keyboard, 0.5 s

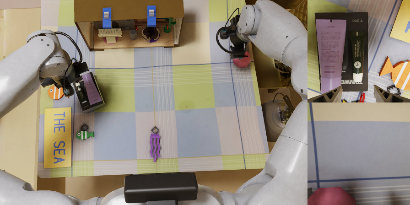R 278 1033 445, -6 99 16, 1 -16 99, 81. L -263 956 280, 0 100 0, -93 1 -37, 26. Camera 1116, 0 98 22, 100 0 0

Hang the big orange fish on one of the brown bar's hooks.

R> d65 f9 s27 k8 q1 l3 L> x1
